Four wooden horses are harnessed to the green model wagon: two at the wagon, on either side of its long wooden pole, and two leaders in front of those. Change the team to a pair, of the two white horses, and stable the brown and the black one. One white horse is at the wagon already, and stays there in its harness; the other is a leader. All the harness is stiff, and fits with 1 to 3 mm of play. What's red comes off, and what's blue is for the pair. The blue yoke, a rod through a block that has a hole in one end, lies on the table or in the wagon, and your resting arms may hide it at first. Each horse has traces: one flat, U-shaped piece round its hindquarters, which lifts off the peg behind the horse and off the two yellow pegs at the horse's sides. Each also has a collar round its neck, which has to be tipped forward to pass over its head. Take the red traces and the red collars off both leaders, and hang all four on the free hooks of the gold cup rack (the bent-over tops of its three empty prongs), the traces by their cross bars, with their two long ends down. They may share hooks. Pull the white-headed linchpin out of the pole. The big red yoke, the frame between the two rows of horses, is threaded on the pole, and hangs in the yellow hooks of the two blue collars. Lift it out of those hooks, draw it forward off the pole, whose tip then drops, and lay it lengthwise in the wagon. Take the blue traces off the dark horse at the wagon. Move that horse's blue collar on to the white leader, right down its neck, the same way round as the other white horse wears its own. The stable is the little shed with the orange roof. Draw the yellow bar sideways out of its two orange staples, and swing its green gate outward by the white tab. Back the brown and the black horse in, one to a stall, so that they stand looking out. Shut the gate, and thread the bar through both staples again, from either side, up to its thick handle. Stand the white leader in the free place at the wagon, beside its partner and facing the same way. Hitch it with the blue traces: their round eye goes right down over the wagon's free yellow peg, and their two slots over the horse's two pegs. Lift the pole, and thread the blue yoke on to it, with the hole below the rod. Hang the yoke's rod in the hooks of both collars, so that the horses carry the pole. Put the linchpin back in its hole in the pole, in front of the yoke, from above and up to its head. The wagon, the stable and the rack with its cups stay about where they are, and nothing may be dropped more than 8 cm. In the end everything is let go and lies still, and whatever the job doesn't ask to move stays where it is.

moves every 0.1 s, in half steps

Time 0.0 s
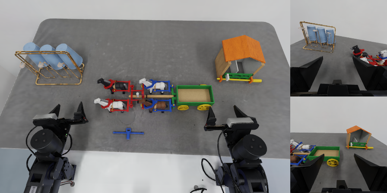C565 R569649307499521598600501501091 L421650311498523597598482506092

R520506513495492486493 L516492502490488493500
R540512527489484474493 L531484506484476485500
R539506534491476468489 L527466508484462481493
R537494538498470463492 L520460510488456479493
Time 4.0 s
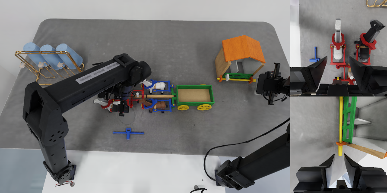C565 R629669346502579561505439579028 L468660316471596498497501600065

hold
hold
hold
hold
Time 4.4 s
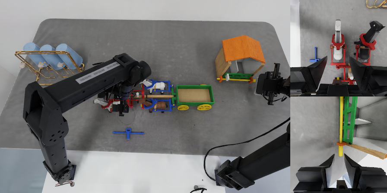C565 R629669346502579561505439579028 L468660316471596498497501600065

R499508512 L496514502
R500514520503500500500 L493524502501502498500
R500514520 L495524504
R501510518 L498518503
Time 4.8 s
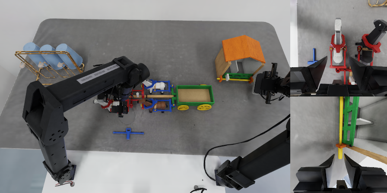C565 R629672349501579561505439579028 L466664316471596498497502600065

R502510514 L499514502
R503510512 L497516500
R504510511 L498514503
R504510511 L498512503
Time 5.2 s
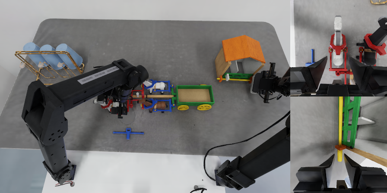C565 R629674351501579562505438579028 L465667316471596498497501600065

R503508510 L498510503
R502506507 L499508502
R504504505 L499506502
R505502504
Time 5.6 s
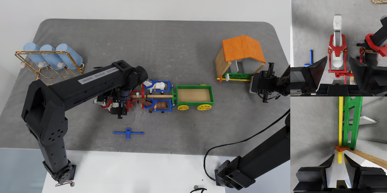C565 R629675352501579562505438579028 L465668316471596498497501600065

R503500502
hold
hold
R503500502500502500479 L502500501502502501476
R502500501500502500479 L502500501502500501476
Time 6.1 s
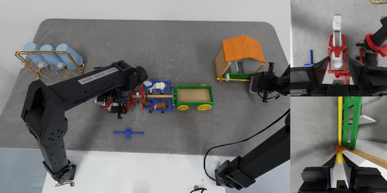C565 R629675352501579562505438579016 L465668316471596499497501600053

R502500501500502500490 L501500498500500500487
R500500500500502500493 L503500500500500500491
R500500500500500500493 L503500500500500500491
R500500500500500500493 L501500498500500500491
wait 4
R510500500 L500488500
R518498499 L500478500
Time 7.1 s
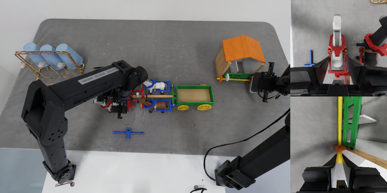C565 R629675352501579561505439579015 L465667317471596499498501600051

R537498498 L500468500
R554498495 L498466499
R575498494501504496490 L502454497
R582498494500506493490 L505444496500498500490
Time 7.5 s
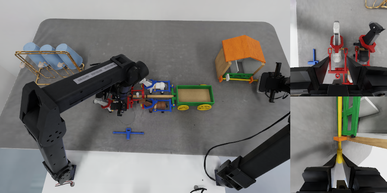C565 R638675352500579562507438578015 L466660317471596499498500600051

R564498495 L489436492505494494490
R542498497 L468432489507490490490
R540498497 L458430489510486487490
R527498498 L472458491506490492490
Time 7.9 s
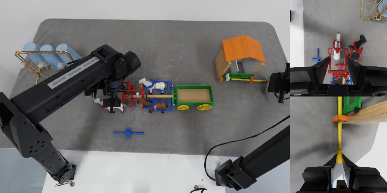C565 R647675351503579561507439579015 L462647316477597505491493599051

R524498498 L472464491507490490490
R527498500 L462456494510486487490
R538498499 L452440497515484484490
R526498499 L470464497508490489490
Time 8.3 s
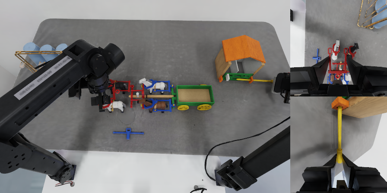C565 R653675351503579561507439579015 L455638315484598511482486597051

R526498499 L468470496510490487490
R533498500 L457464498512486484490
R538498496 L456454502516486482490
R542498497 L454460505517486480490
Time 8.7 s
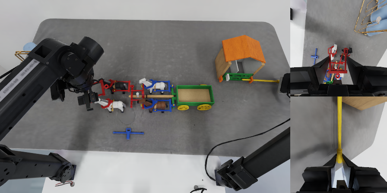C565 R660675350503579561507439579015 L446630315492598518471480594051

R542500497 L448462506518484479490
R534500498 L460468507516486482490
R535498496 L458470509517486480490
R534500498 L449470512520484477490
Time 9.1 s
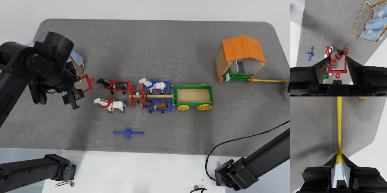C565 R667675350503579561506439579015 L436624316501596528457475587051

R525502496 L462474511518490483490
R528500496 L460478513519490482490
R532500497 L447478518521484478490
R521504496 L462480514519490484490
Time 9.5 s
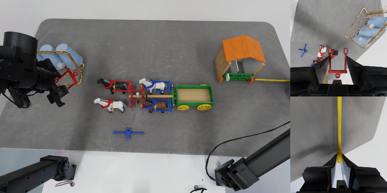C565 R675674350504578562506438578015 L426620317507592539445471578051

R506504492 L464484518520490483490
R497502498 L449486522524484478490
R488474489488496503490 L438484526528482476490
R481450476474500505490 L441486528530484477490
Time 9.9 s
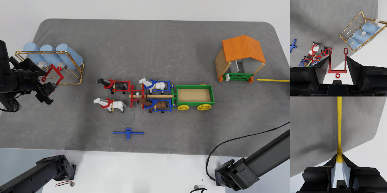C565 R675671349503581558507442581015 L415619320513585552431470566051

R479456474474500505490 L460490523522490484490
R467472460471500506490 L456492525524490485490
R455480446465500506490 L444496528527484480490
R465484456474500505490 L459494524522490487490
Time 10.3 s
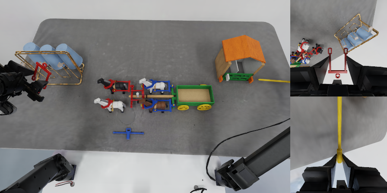C565 R670665343502591542510458590015 L406620323515577562420472554051

R462486457478498503490 L464494525522492487490
R454498445475498504490 L455500526523488482490
R452500447475498504490 L454502525522486484490
R454506448477496500490 L454504528522488487490
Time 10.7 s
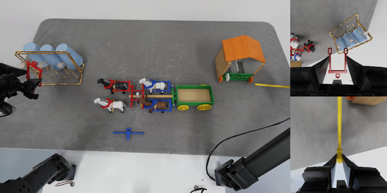C565 R662664334501596529510471595015 L397623326517568571413476543051

R450516443477496500490 L450506530525486486490
R454516445479496502490 L451508528524486485490
R457518450480496500490 L452508531526486485490
R454524448483496500490 L448512533526486485490
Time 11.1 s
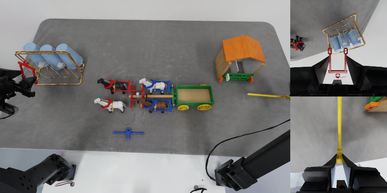C565 R653668324500599516510485598015 L388628330515558580407482531051

R456524452483496500490 L449514532524486485490
R458524453486494499490 L449516532525486486490
R456528452486496499490 L446522535526486485490
R457528450484496501490 L448522533525486486490
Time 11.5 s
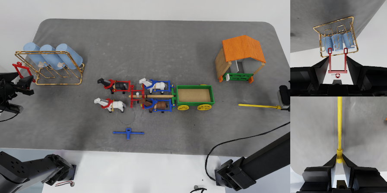C565 R645674314500600505508495600015 L378636336511547587402490518051

R476514472490496500490 L450524533524486488490
R493500490 L453528532523488490490
R500496497 L454530531523488490490
R496496495 L468514523519492494490
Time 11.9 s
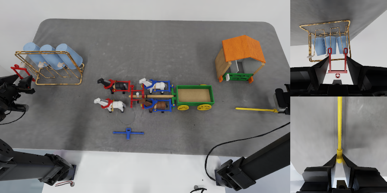C565 R643675312501600503507497600015 L370645341506538592400498508051

R495496496 L473508520518494496490
R495496496 L477512518515496496490
R496498495 L479516514512496497490
R497498498 L484508511511498498490
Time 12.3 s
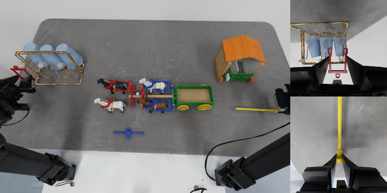C565 R643675312500600502507498600015 L366650344504532595400501503051

L487504510510498500490
L490502507508498499490
L491502506507498500490
L491502506507498500490
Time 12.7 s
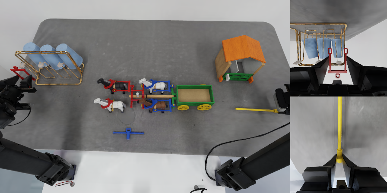C565 R643674312500600502506498600015 L364652345502530595400503501051

L491504506507498500490
L492504507507500500490
L494498505506500502490
L498494503
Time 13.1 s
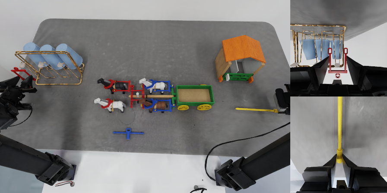C565 R643674312500600502506498600015 L363654346501528596400505500051

L499490502
L499492502
L502492501
L500492500
